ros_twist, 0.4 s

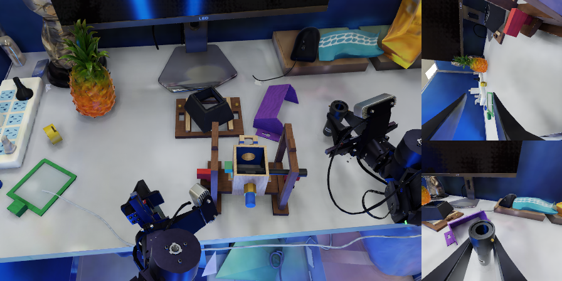R 454 -389 81, 98 18 -9, 18 -98 0, 31. L 363 27 95, 97 6 -21, -20 -20 -96, 45. Camera 71 -12 607, 59 -15 -80, -25 -97 0

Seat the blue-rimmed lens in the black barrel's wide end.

right_twist: {linear: {x: 0.000, y: 0.000, z: 0.000}, angular: {x: 0.00, y: 0.00, z: 0.00}}
right_gripper: {position: 0.000}
left_twist: {linear: {x: 0.050, y: 0.113, z: -0.005}, angular: {x: -0.40, y: 0.08, z: 0.28}}
left_gripper: {position: 0.045}
